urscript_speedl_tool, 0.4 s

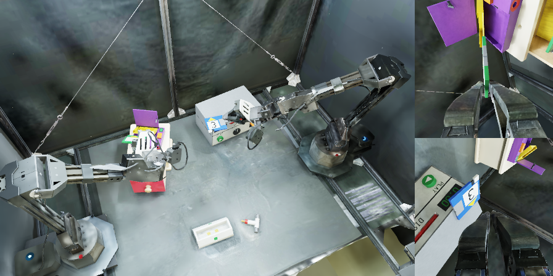R 68 880 764, -81 55 21, -58 -79 -19, 0. L -238 861 633, -43 47 77, -8 83 -55, 5. Camera 1075, 0 80 61, 100 0 0

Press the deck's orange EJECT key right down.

speedl(in_tool([-0.050, -0.115, -0.026, 0.31, -0.30, 0.59]), a=5) # right
rq_move(255) # right
speedl(in_tool([0.000, 0.000, 0.000, 0.01, 0.00, 0.00]), a=5) # left
rq_move(255) # left
